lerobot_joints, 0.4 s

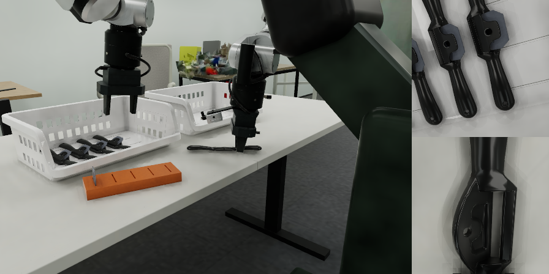R joints -55 -29 97 -103 -23 69 -25, 127 -42 16, 8 7 -99, 68 -73 0, 20. L joints -45 48 -44 -104 41 86 50, 336 201 130, 13 6 -99, -24 -97 -9, 57. Camera -387 640 307, 66 -69 -30, -73 -69 0
{"right_j1.pos": -55.1, "right_j2.pos": -29.5, "right_j3.pos": 97.0, "right_j4.pos": -103.1, "right_j5.pos": -23.5, "right_j6.pos": 68.5, "right_j7.pos": -24.8, "right_grip.pos": 23, "left_j1.pos": -45.3, "left_j2.pos": 47.5, "left_j3.pos": -44.5, "left_j4.pos": -104.2, "left_j5.pos": 40.6, "left_j6.pos": 85.8, "left_j7.pos": 49.5, "left_grip.pos": 64}

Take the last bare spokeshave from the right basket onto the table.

{"right_j1.pos": -55.2, "right_j2.pos": -29.5, "right_j3.pos": 97.0, "right_j4.pos": -103.2, "right_j5.pos": -23.6, "right_j6.pos": 68.5, "right_j7.pos": -25.1, "right_grip.pos": 51, "left_j1.pos": -45.3, "left_j2.pos": 47.5, "left_j3.pos": -44.5, "left_j4.pos": -104.2, "left_j5.pos": 40.6, "left_j6.pos": 85.8, "left_j7.pos": 49.5, "left_grip.pos": 65}
